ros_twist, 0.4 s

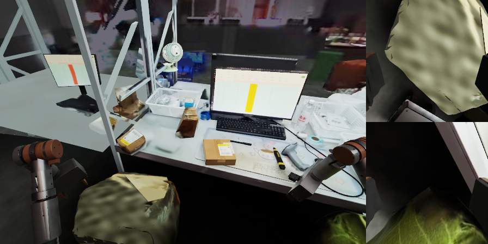R 578 -448 100, 28 1 -96, 62 -77 17, 72. L 587 443 108, 31 -1 -95, 61 -76 21, 72. Base. Camera 146 1 721, 83 0 -55, 0 -100 -1

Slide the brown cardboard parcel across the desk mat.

right_twist: {linear: {x: 0.000, y: 0.000, z: 0.000}, angular: {x: 0.00, y: 0.00, z: 0.00}}
right_gripper: {position: 0.072}
left_twist: {linear: {x: 0.000, y: 0.000, z: 0.000}, angular: {x: 0.00, y: 0.00, z: 0.00}}
left_gripper: {position: 0.072}
cmd_vel: {linear: {x: 0.049, y: -0.008}, angular: {z: 0.077}}
